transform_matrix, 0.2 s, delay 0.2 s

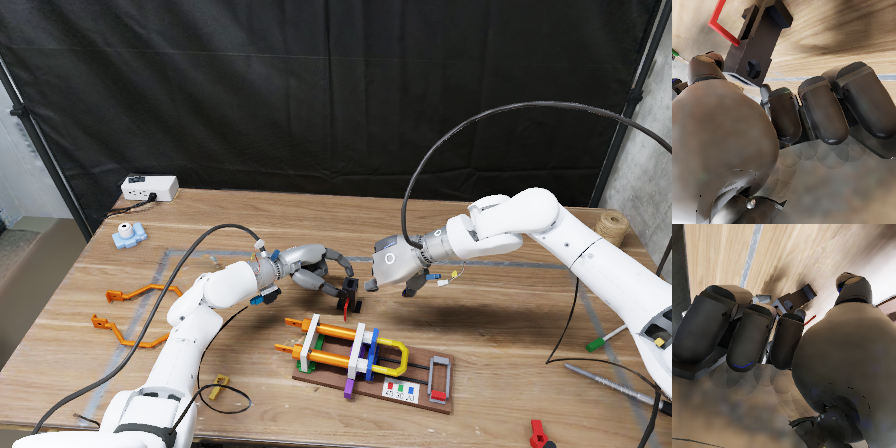R 559 -50 116, 56 -11 -82, -18 -98 0, 49, tips -77 -134 231, -74 -193 232, -31 -138 134, -12 -143 127, 7 -146 125. L 596 48 79, -17 -71 -68, 98 -20 -4, 50, tips -57 142 221, -57 203 222, -18 147 127, 0 152 117, 17 159 112. Camera -65 50 836, 75 2 -66, 4 -100 1
right matrix: 0.810 -0.184 0.557 0.559 -0.150 -0.983 -0.107 -0.050 0.567 0.003 -0.824 0.116; gripper: 0.049; thumb: -0.077 -0.134 0.231; index: -0.074 -0.193 0.232; middle: -0.031 -0.138 0.134; ring: -0.012 -0.143 0.127; little: 0.007 -0.146 0.125
left matrix: 0.108 0.979 -0.174 0.596 0.676 -0.201 -0.709 0.048 -0.729 -0.041 -0.683 0.079; gripper: 0.050; thumb: -0.057 0.142 0.221; index: -0.057 0.203 0.222; middle: -0.018 0.147 0.127; ring: 0.000 0.152 0.117; little: 0.017 0.159 0.112

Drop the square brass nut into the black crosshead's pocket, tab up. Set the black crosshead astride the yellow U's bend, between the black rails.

right matrix: 0.809 -0.186 0.557 0.562 -0.152 -0.983 -0.107 -0.018 0.567 0.001 -0.824 0.114; gripper: 0.051; index: -0.073 -0.193 0.232
left matrix: 0.099 0.991 -0.090 0.581 0.792 -0.133 -0.596 0.114 -0.603 -0.012 -0.798 0.110; gripper: 0.054; index: -0.057 0.202 0.222; ring: 0.000 0.153 0.117
